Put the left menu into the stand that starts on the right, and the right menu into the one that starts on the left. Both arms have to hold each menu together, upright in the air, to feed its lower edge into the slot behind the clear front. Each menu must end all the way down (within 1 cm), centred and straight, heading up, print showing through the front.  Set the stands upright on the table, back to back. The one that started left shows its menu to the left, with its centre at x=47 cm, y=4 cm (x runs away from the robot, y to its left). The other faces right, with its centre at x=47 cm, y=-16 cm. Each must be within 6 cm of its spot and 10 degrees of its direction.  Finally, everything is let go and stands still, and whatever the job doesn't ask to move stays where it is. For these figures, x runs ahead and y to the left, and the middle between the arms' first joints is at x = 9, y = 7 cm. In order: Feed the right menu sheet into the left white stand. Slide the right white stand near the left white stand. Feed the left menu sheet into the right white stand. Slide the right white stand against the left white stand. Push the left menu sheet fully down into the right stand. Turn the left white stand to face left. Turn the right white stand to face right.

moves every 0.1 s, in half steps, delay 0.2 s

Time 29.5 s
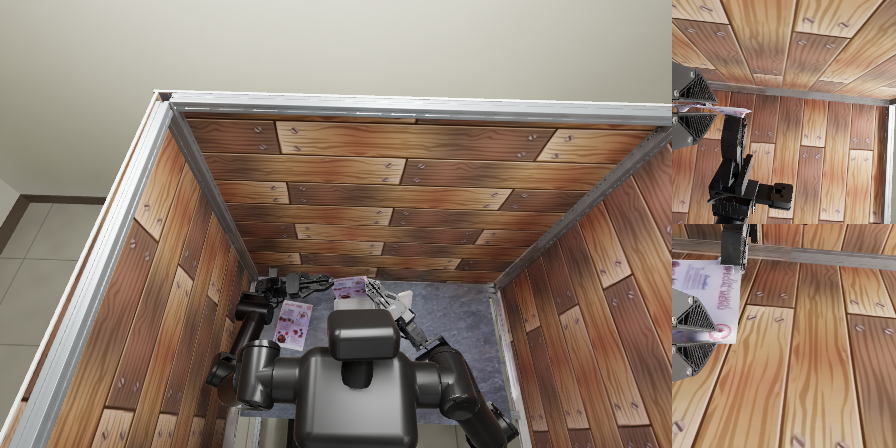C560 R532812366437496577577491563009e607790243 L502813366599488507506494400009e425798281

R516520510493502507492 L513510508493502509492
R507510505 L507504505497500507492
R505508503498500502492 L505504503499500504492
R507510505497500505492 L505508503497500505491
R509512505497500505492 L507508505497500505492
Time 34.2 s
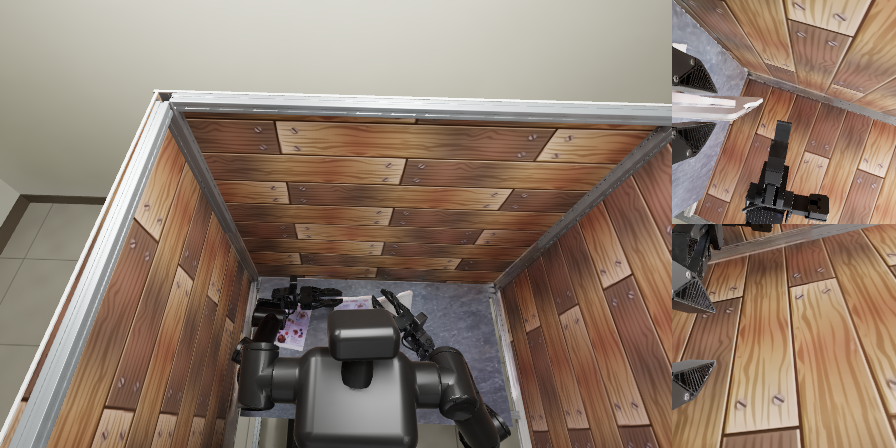C560 R543837364439506579579516560043e604792245 L511854365600505504505472404027e441800296

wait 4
R512514510498488490500 L486482498500500500506
R523526518495476481500 L473462498500500500506
R535522529496472476500 L453488508496494513500
R535518529496472474500 L444522519490490524500
R535518527496474474500 L441538522488488528500
R534514525496474474500 L443540525489486530500
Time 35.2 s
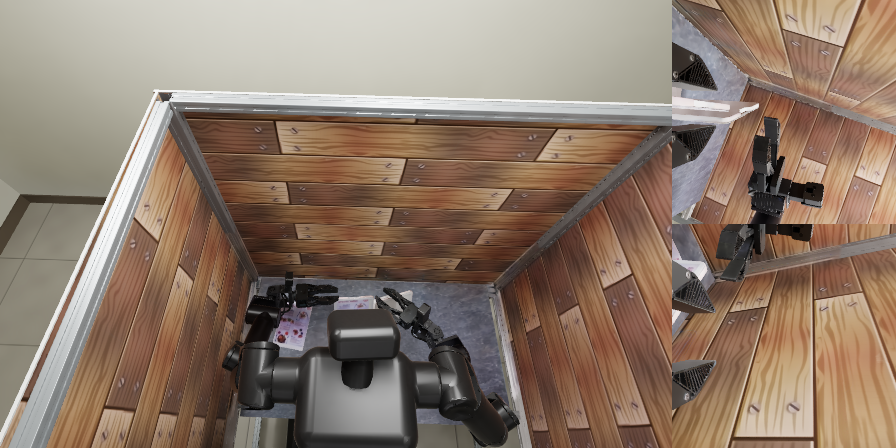C560 R547843366428518567569509572043e611790251 L505851368599510508510470405032e434800291

R521508517497484484500 L463526512493492519500
R520504513497486484500 L465526510493494517500
R523514506494480479500 L456544515487490522500
R521502515497484484500 L463532512493492517500
R518502513497484484500 L463532512493492517500
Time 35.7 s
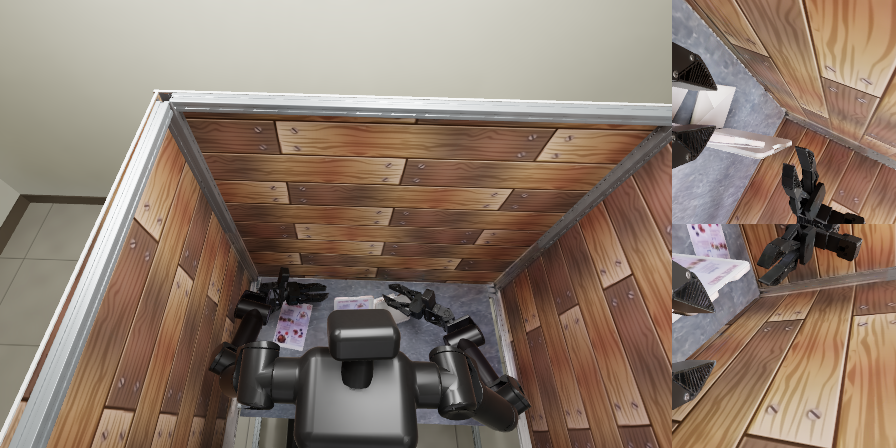C560 R554847369422535552556501583043e620786262 L494860373594531516527464411033e425797289

R521510507494480479500 L456546513489488522500
R522504513497486482500 L461538510493490517500
R520502511495486485500 L465538510493490517500
R521508505493482481500 L457552509489488522500
R522502511497484482500 L464540506493490517500
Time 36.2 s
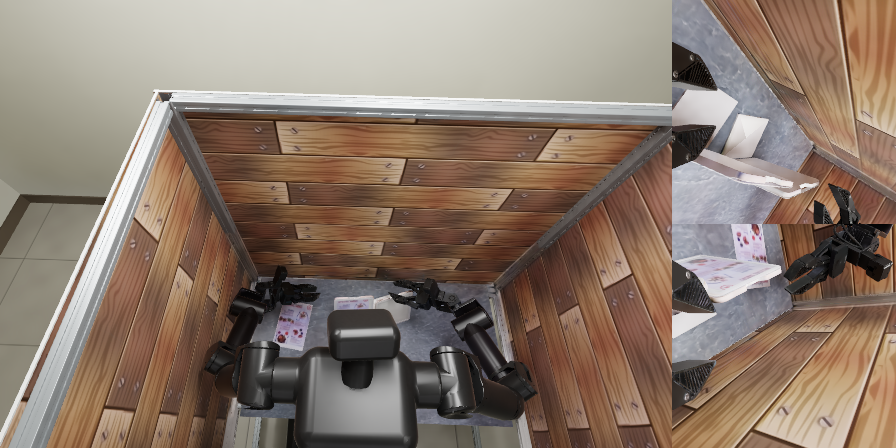C560 R560849371422549538543497590043e625781270 L484870376585548521541463417033e422796289

R520502511495484483500 L464542506493490517500
R521506507493482479500 L458552505489486522500
R518498511495486483500 L464542504493488517500
R520498509495484481505 L468538501492488515500
R523504504492478477505 L457552499489484522500
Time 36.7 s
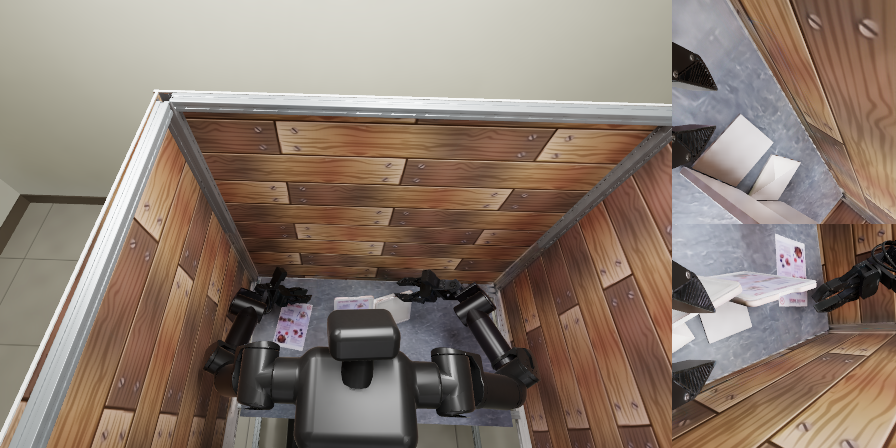C560 R566851372427564523528497596043e627778278 L474883378573564526557464426033e422795289

R516498510495486485500 L471536499492490515500
R514496512495486483500 L475530496492488513500
R521502503490478475500 L461540496487482522500
R520496511492478475500 L459538495488480524500
R518498511492478475500 L463530498487480522500
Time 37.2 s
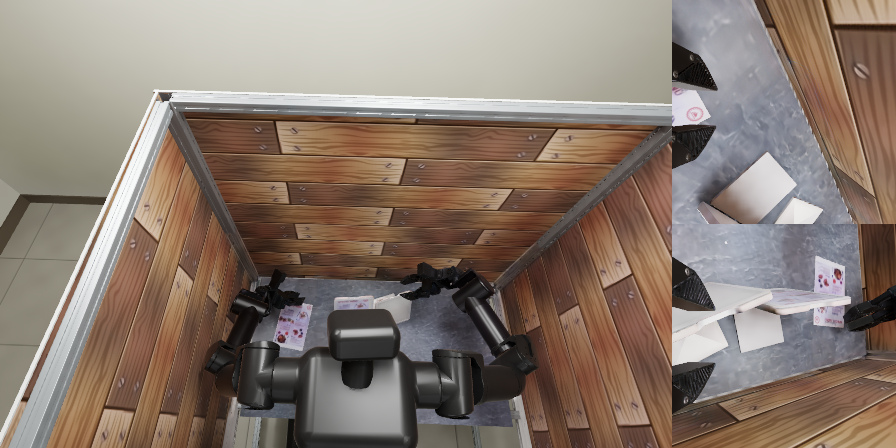C560 R571852372438578507512501599047e627775287 L464894378557577528572469438033e423796289

R516498510490476475500 L465522496487478522495
R514496510490476473500 L465514500489478522500
R512494510490476473500 L467508499489480522500
R508496509490476475500 L467506497487480522500
R501496508494486487500 L487496506494488511500
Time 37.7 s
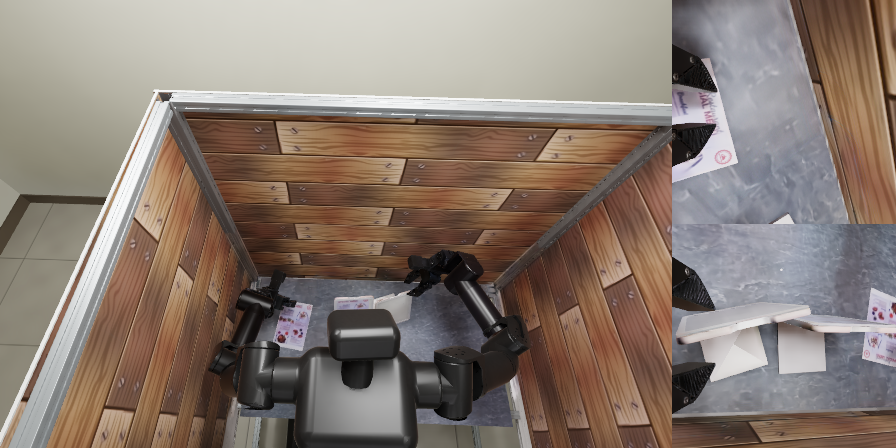C560 R577853372460591487492511599047e623773299 L453901376532591526588481457029e426797289

R499496506494486489500 L489494508496490511500
R507500503493484483500 L476496502492486515500
R499498506493484485500 L483494505494486513500
R499496504497492492500e494482525 L491494508499492506500
R501498504497494492500e498478523 L495494505499494504500
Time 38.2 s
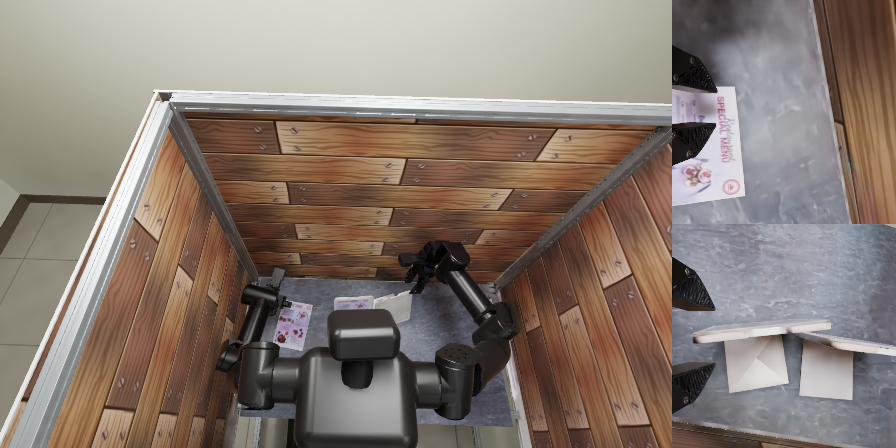C560 R579852373477594476480520596047e618772308 L446902374515596521595491471028e431799292

R509498503496490488500 L488496502495492509500
R503498504496488488500 L489494506495492509500
R500498502494488491500 L489494506495492509500
R498498502494490491500 L487494504495492509500
R499498504497494492500e495480521 L495494505499494504500
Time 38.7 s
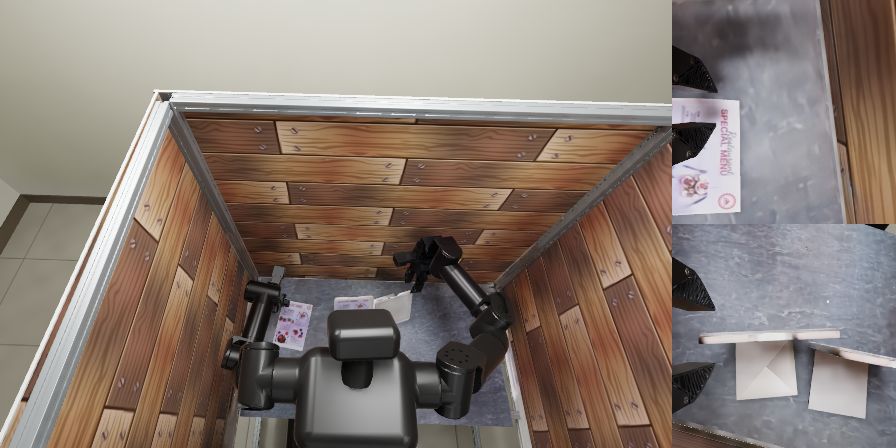C560 R580852373487595470474525593047e616769314 L443901374507598518598497479028e434799294

Re502482514 L499496504
R509498505
R507500503
hold
hold
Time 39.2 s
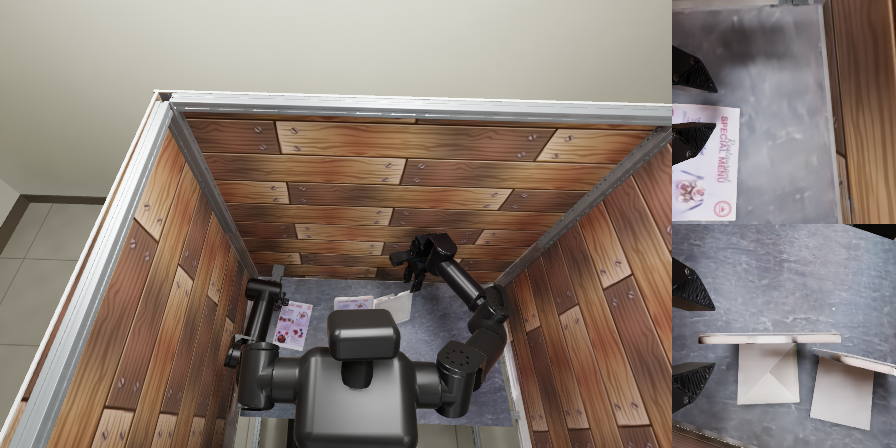C560 R579852374491594468471528591047e614767317 L442901375503598517598500482028e436799296

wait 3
R497524492
R496542487
R494548477
R495538481
R493530485
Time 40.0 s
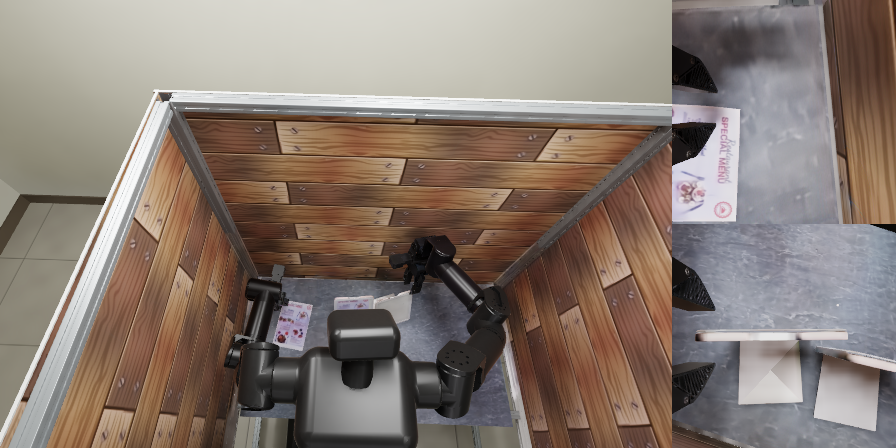C560 R580857373492595469472528592047e614768317 L442901375503598517598500482028e436799296

R494518491
R496516490500500500483e503494504
R497516492500500502483e503492504
R503514493500498500487
R499512496500500500495
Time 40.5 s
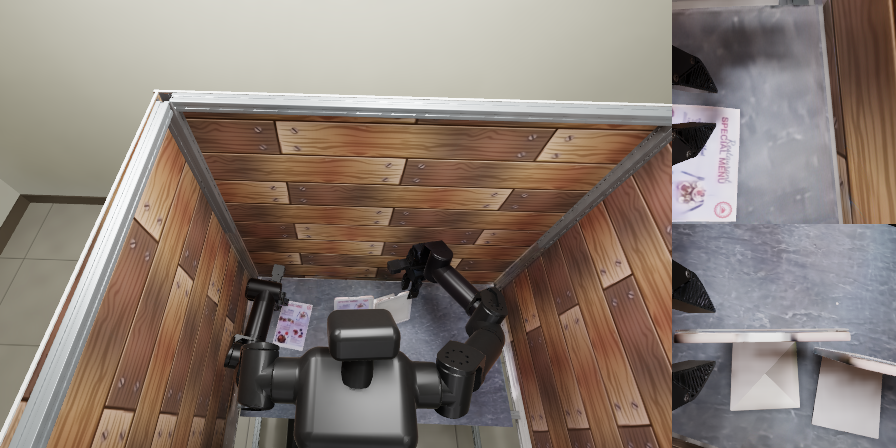C560 R579863370491595469472528592040e613770316 L442901375503598517598500482028e436799296

R499514494
R497516492
R497514492
R495508493498500500469
R497504494498500500469
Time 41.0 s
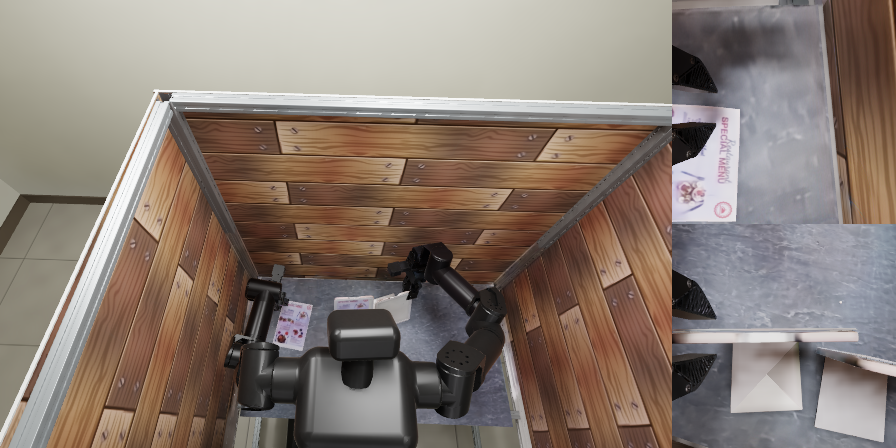C560 R579866370491595469472527592031e613770316 L442901375503598517598500482028e436799296

R497502496500500500479
R497502496500500500487
R497504496500500500487
R498504498500500500487
R500504498
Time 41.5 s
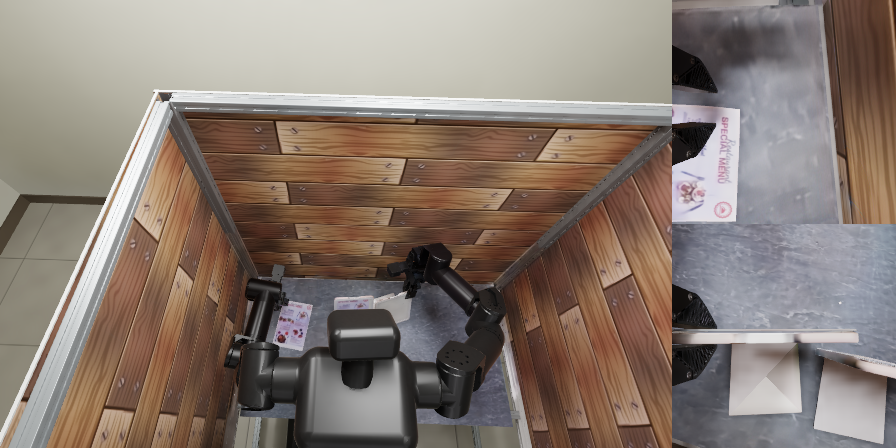C560 R579866369491595469471528592014e613770316 L442901375503598517598500482028e436799296

R500504498
R500502498
hold
R498504498
R498504498
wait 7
R500490498
R500476498
R518480477500514500490
R536490460500530500490
R533498464498522500490
R523498468498522502490
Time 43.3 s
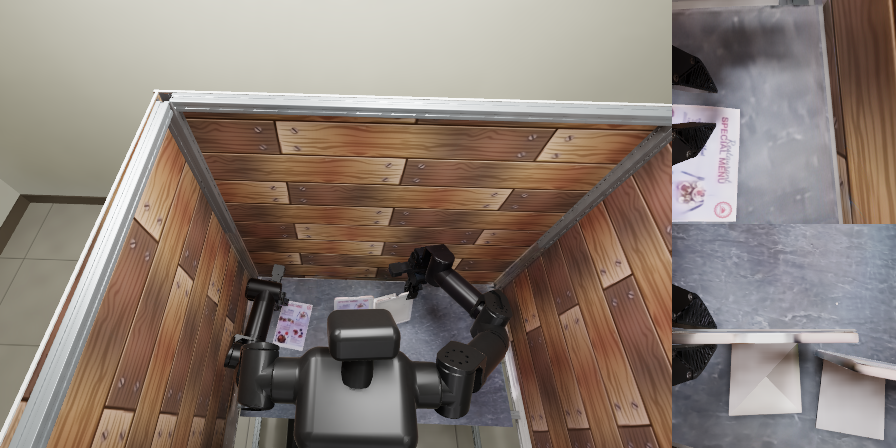C560 R581864366489595470479528594013e617769313 L442901375503598517598500482028e436799296

R523494468500532502490
R524496474500520500490
R513496480500520500490
R509496480500532502490
R515496479500536500490
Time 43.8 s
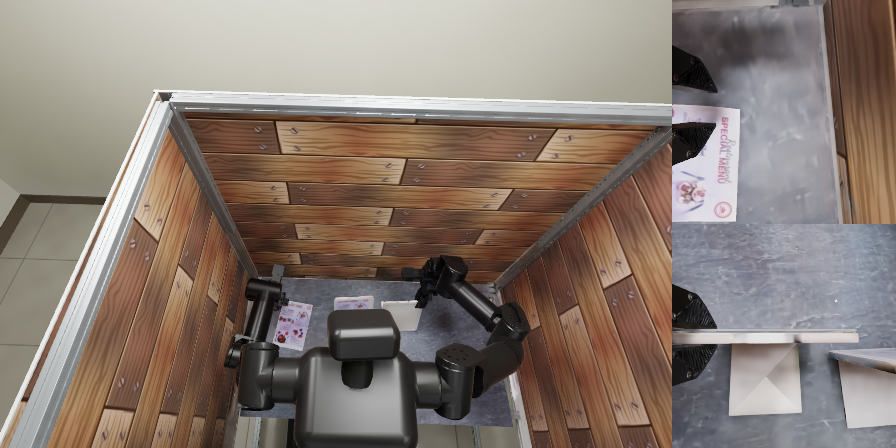C560 R588864358483595472500528596013e626767303 L442901375503598517598500482028e436799296

R511494482500536500490
R505492483500534502490
R510494484500530500490
R508496489500522500490
R501502496500510502490
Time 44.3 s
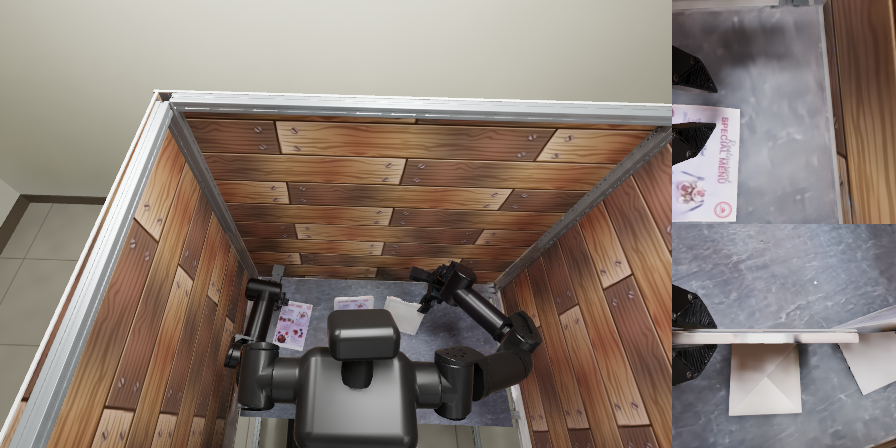C560 R591864353475595479531528591014e630767296 L442901375503598517598500482028e436799296

R498506500
R498510502
R496504503
R496504503
R496506503
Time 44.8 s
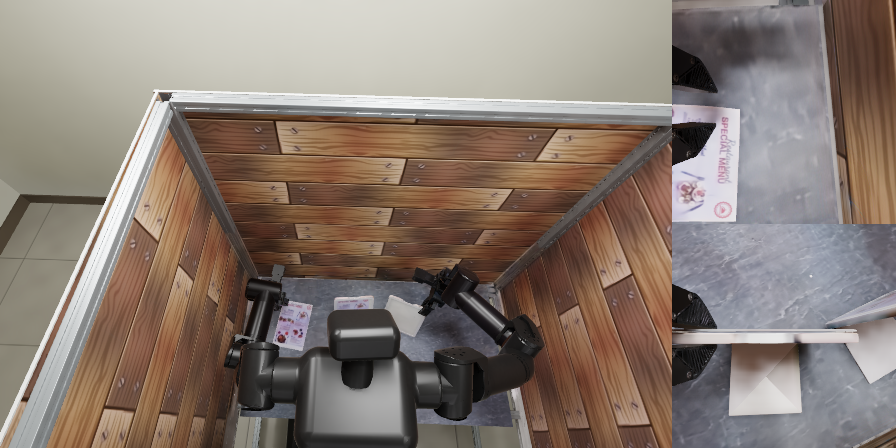C560 R592866352473595481537528589014e631767293 L442901375503598517598500482028e436799296

R496504503500498500527
R498502500500498500527
R496500501500500500523
R498498502500500500509
R498498502
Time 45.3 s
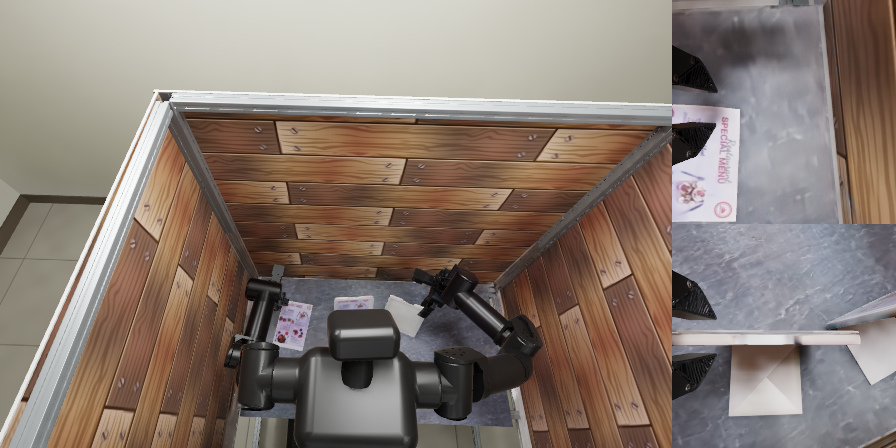C560 R592867352474595481536528589034e630768294 L442901375503598517598500482028e436799296

R496496503
hold
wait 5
L500518502
L500532502
L502534500
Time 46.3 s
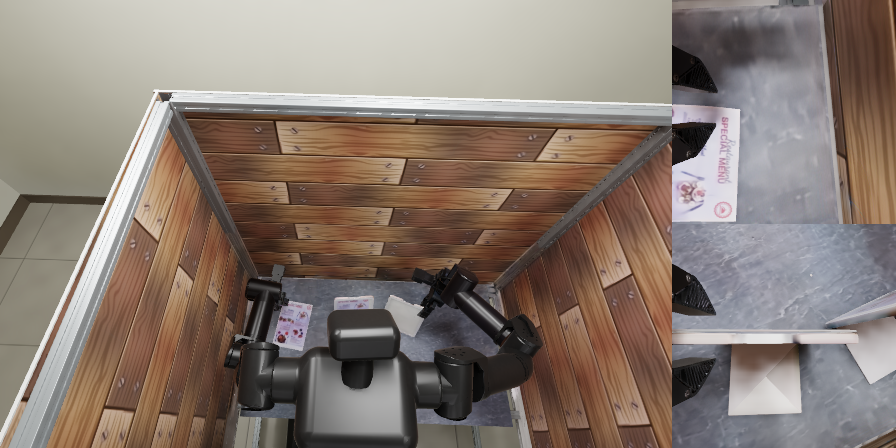C560 R591867353474595481536528589039e630768294 L442901375503598518598500482028e436799296

L502526502
L502516502
L502514502
L503514504
L502514502
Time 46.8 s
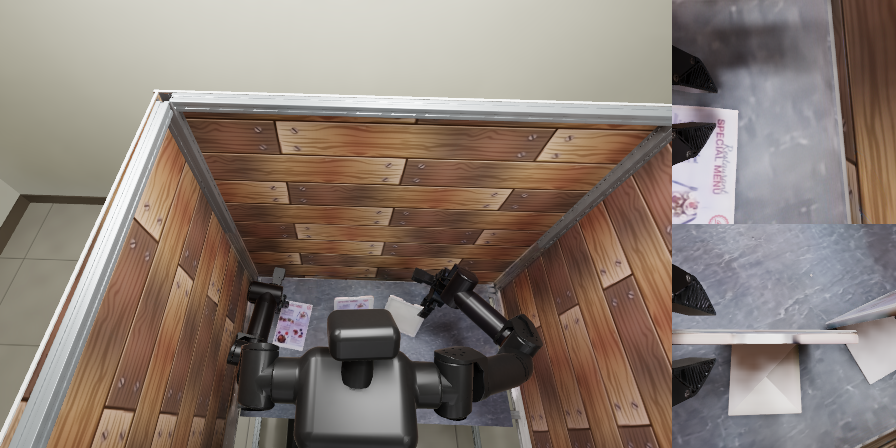C560 R591867353474595481536528589039e630768294 L442908375503598517598500482028e438799298

L503512504
L501510504
L503508504e494494511
L503504504500502500471e491494510
L492500501500502502471
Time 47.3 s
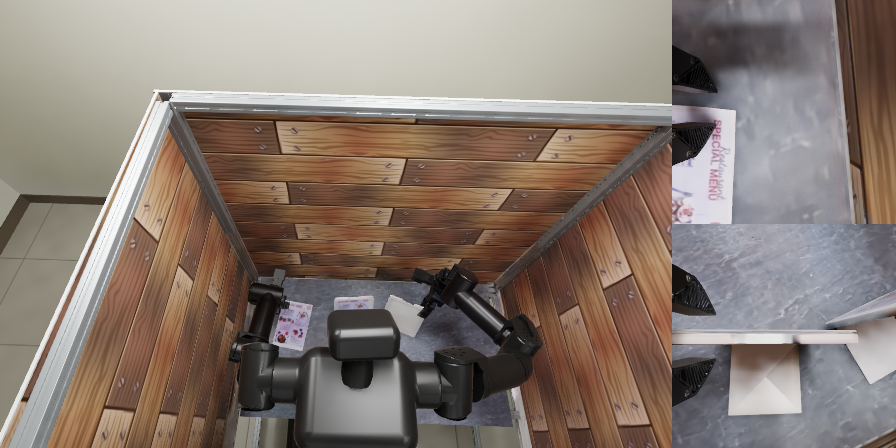C560 R591867353474595481536528589039e630768294 L442912375503598517598500482028e439799300

L490500500500500502481
L495502497498500500492
L495502497498500500492
L495502497500500500492
L496502499
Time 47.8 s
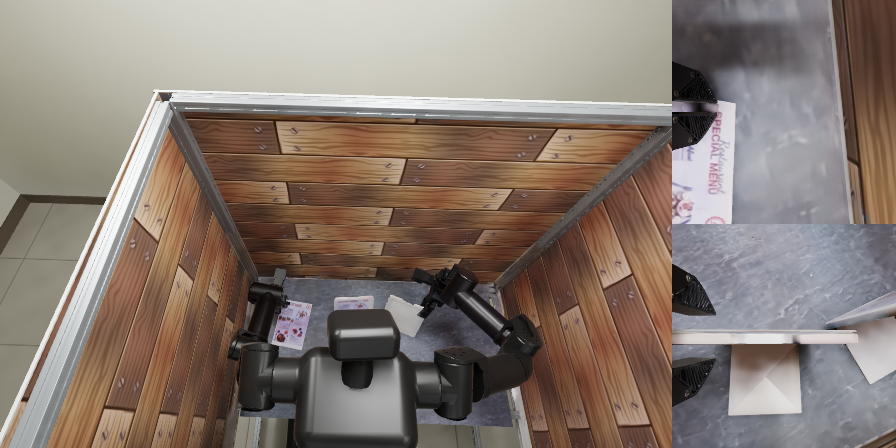C560 R591867353474595481536528589039e630768294 L442912375503598518598500481008e438798301

L497502496
hold
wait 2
R502488502 L502472502506504509492
R507476505 L509442503513510518492
R511470506 L522432511517512516492
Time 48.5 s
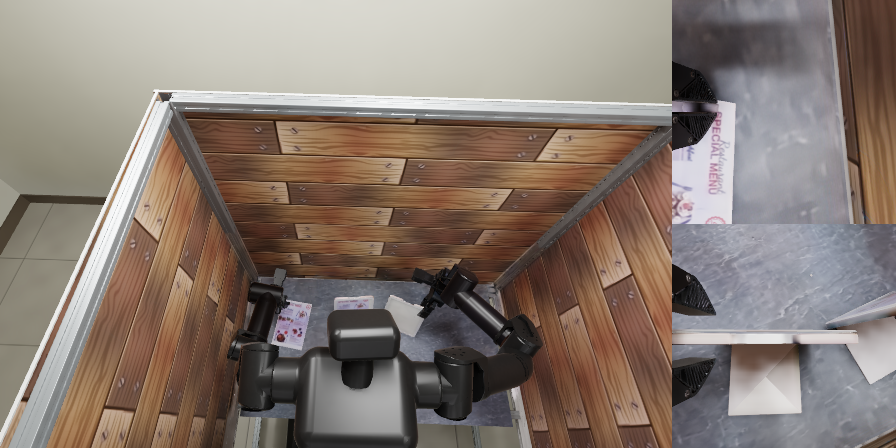C560 R591866352474595481536528589039e631767294 L442911375502598518598502481008e438798299

R510470509 L527436506516512512492
R510470509 L528432508518512509492
R510470509 L530430507518512509492
R507480507 L521456505511508504492
R507480507502502502500 L527456506512510502492
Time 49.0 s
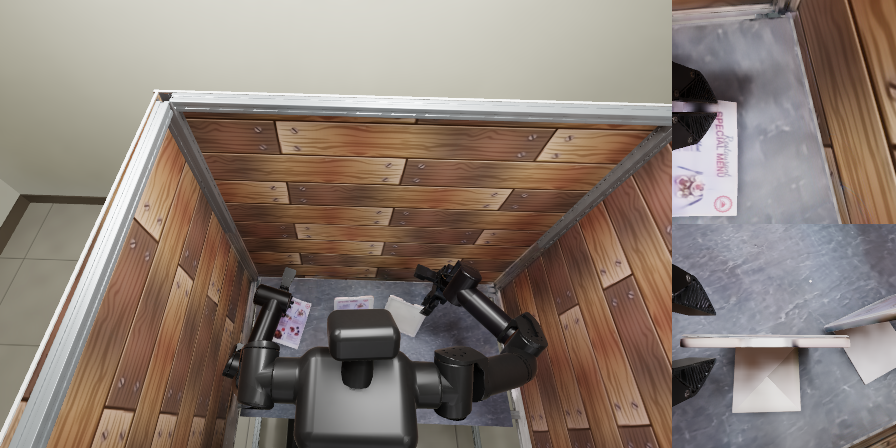C560 R593860353474594480536528589039e632764294 L445894377490594532594519473008e436801287

R509476505 L530440509515512506492
R511472506502500502500 L538432510517514505492
R507480503 L528454508512510502492e484496486
R509482503505502507506 L529456505512510500492e480494487
R508480501508502513506 L534442509514514502492
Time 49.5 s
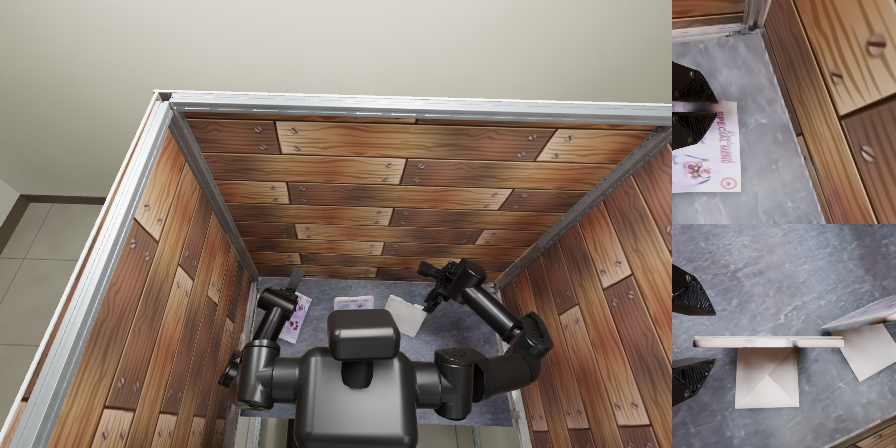C560 R594854354472594481536528589039e634761293 L451881378489589543591527467008e434802280

R516482499508502511505 L544434509516516499492
R512490496505502507500 L529456505512510500492
R510488496505502507506 L529458505512510498492
R508484497506502511505 L542446507516514497492
R512482500508502513500 L548434510518516497492
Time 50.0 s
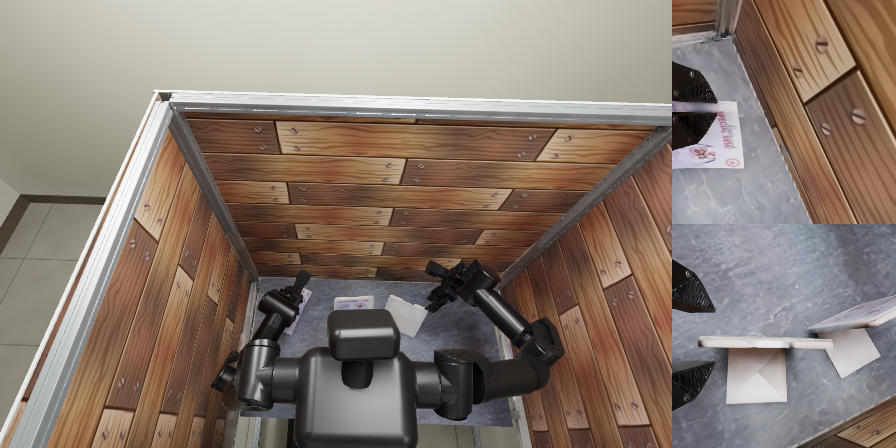C560 R595850355463592487534526590045e638757288 L458869379493584554587532462008e429800276

R514490498505502507500 L533458505510510498492
R514490498503502506506 L534458507512510496492
R508484499506502511506 L544446509515514495492
R514482500508504513500 L552438508517516495492
R516490497505502507500 L535458504512510496492
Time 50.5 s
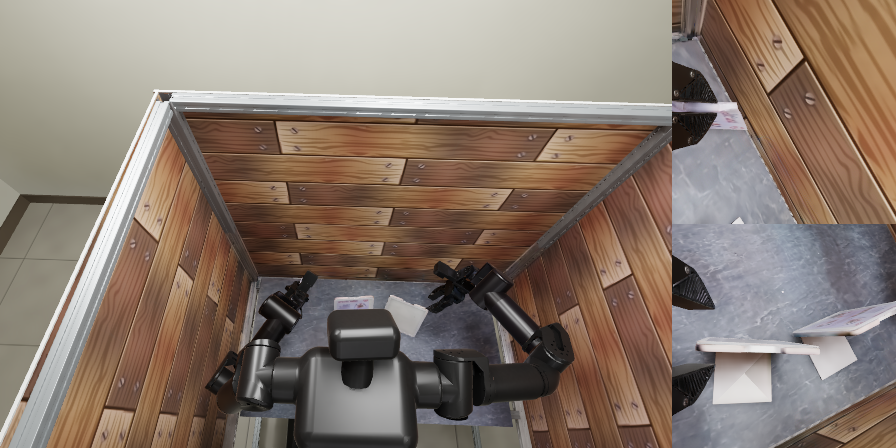C560 R595846354454588492532525592051e640753284 L467857381501577564583535457008e426799274

R514490498505502507505 L535460504512510496492
R508484499506502511505 L546448507515514493492
R514484498506504511500 L556440505517518493492
R510490498505504507500 L537460502510512496492
R512492498505502505505 L539462502509512494492
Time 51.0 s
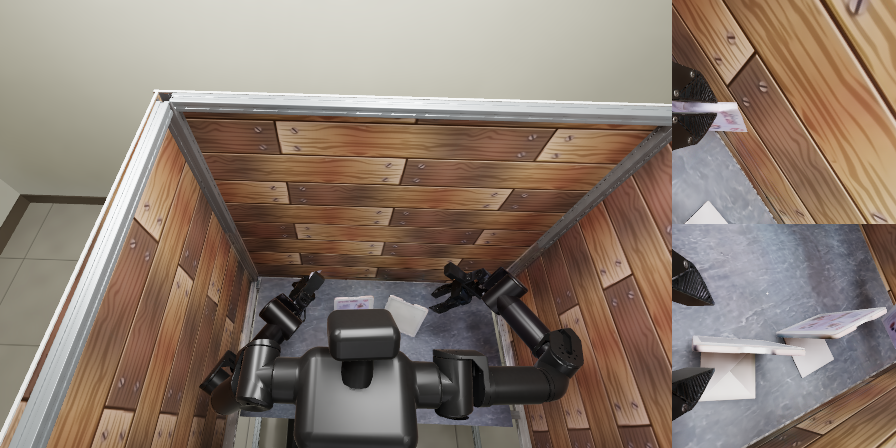C560 R596841354444583498530523593057e643748280 L477845382511568572579538452008e422797273

R508484499506502511505 L550448506515514491492
R512482498506504513500 L558440507517516491492
R514492498505504505500 L539460502511512494492
R512492498505504505506 L541460503511512494492
R506484497506502511505 L551452504513516492492
